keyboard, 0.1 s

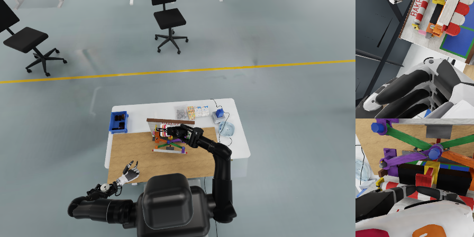R -48 1020 442, 34 92 20, -94 33 9, 0, tips -23 132 185, -25 158 191, -32 130 140, -50 131 137, -69 135 136. L -308 1169 293, 33 -35 88, 40 89 20, 43, tips 25 116 191, 27 177 196, 33 132 138, 50 134 137, 68 137 134. Camera 1314, 0 87 49, 100 0 0

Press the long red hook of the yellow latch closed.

R> f4 L> z6
